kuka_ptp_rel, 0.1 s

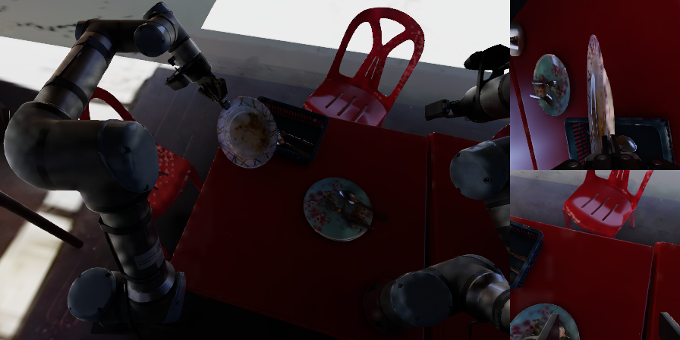R joints -72 -54 -113 -77 81 17, 378 -447 412, 46 -2 -89, -2 -100 1, 87. L joints -90 -113 -77 -105 56 -139, 547 101 250, -35 -56 -75, 42 63 -66, 3. Camera -103 -2 997, 49 1 -87, 1 -100 0

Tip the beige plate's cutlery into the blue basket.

L: PTP_REL {A1 -0.26, A2 -0.86, A3 -3.73, A4 -0.33, A5 -0.83, A6 4.03}
L: GRIP(0.1)
